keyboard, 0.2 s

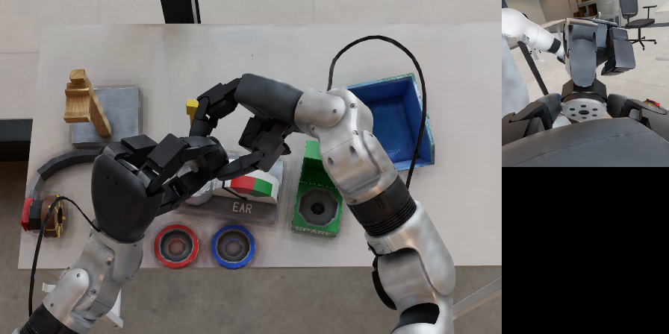R -45 759 286, -74 20 -64, -60 21 77, 43, tips -26 60 129, -28 112 127, -56 47 56. L -53 753 277, 80 29 53, 12 -94 33, 43, tips 12 52 126, 12 103 132, 44 34 51. Camera 1029, 0 94 34, 100 0 0

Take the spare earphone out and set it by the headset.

R> x18 L> r1 x18
